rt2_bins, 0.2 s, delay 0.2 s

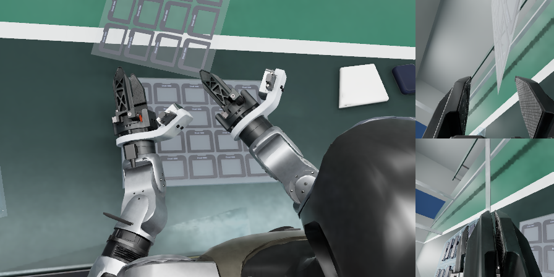R 319 36 159, 84 54 -11, 22 -51 -83, 2. L 340 147 113, 98 13 17, 21 -50 -84, 40. Camera -4 201 706, 36 -26 -90, -10 -97 24

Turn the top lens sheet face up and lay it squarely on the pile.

0 128 128 129 129 128 128 255 128 128 128 128 128 128 130
